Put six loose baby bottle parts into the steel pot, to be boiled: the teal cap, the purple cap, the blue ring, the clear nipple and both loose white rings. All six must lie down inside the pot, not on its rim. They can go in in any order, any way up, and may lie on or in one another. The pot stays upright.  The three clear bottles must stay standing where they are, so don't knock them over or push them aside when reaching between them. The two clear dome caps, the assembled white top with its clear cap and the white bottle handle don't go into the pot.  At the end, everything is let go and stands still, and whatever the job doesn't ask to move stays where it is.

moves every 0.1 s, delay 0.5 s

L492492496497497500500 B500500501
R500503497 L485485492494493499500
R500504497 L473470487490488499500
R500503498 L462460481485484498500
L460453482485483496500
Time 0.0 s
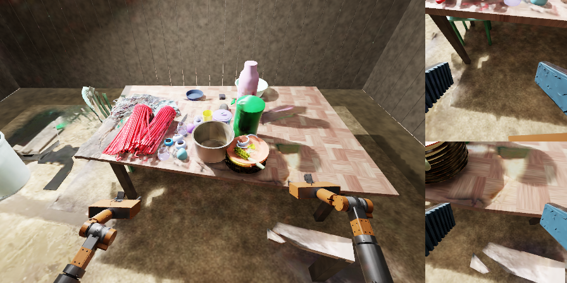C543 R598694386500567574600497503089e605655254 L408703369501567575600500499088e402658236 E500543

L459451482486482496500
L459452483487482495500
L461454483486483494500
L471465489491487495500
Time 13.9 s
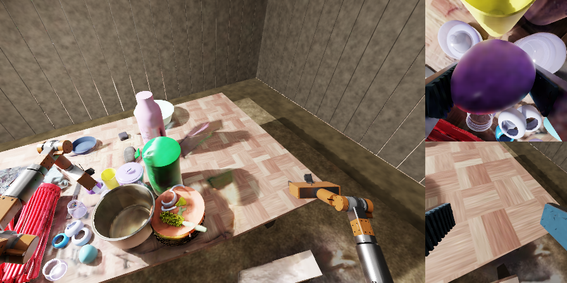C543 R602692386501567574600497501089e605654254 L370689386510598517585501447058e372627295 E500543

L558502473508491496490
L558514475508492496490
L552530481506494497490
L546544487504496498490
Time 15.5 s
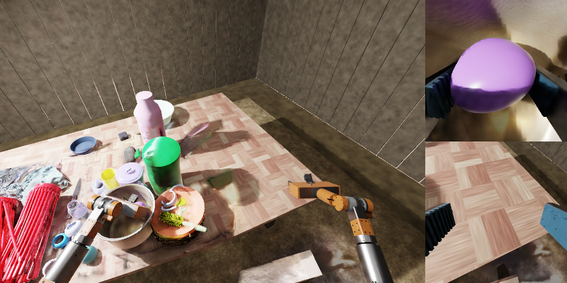C543 R601692387501567574600497501089e605654254 L420713366513590541595500469058e400654258 E500543

hold
hold
L499490498
L499480496
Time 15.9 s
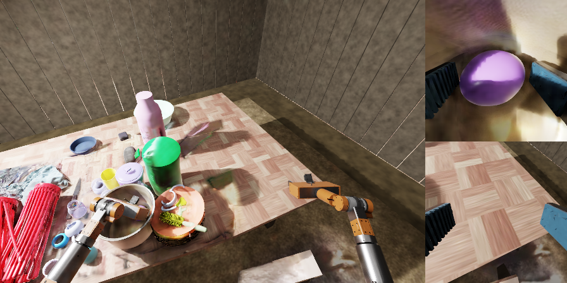C543 R601692387501567574600497501089e605654254 L421715367513590541595500469075e400654258 E500543

L496464492500498501500
L493450489499496501500
L486444490496487504500
L477443490493479507500
L469448492490472508505
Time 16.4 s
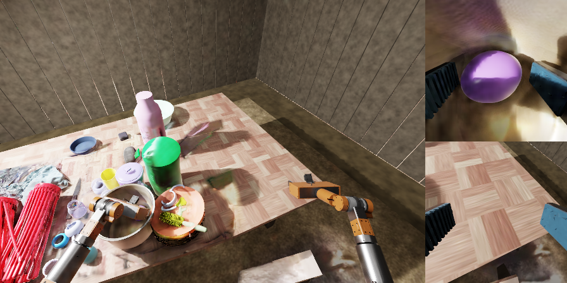C543 R601692387501567574600497501089e605654254 L421711366513590542595500469075e401654258 E500543

L460454494487466509505
L452463497485463507509
L446471499484462504507
L441485500485466502500
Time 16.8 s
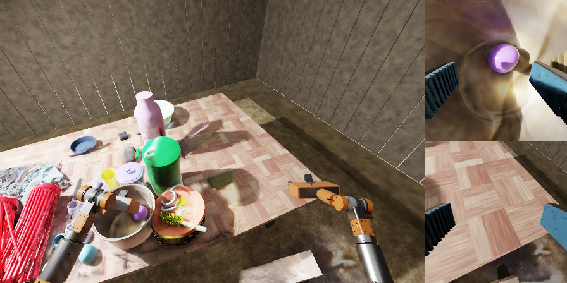C543 R601692387501567574600497501089e605654254 L412689359498594535599506489075e404652264 E500543

L439497502487469501500
L443515499491479500500
L448529498495488499500
L465542492497494500500
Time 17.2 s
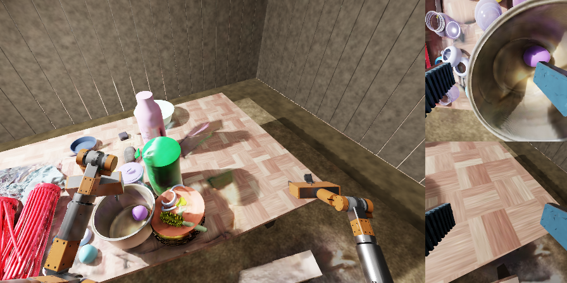C543 R601692387501567574600497501089e606654254 L392674356476597504589520540086e409644285 E500543

L480548489
L490538490
L494526492
L496517495
